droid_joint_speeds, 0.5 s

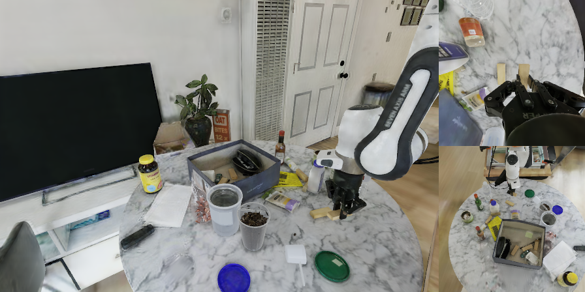R joints -8 15 2 -158 0 173 -68, 365 -40 66, -3 1 -100, -87 49 3, 25. Camera 247 571 577, 66 -60 -45, -69 -72 -5

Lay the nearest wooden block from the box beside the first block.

[0.01, 0.09, -0.01, 0.03, 0.00, 0.06, 0.02, 1.00]
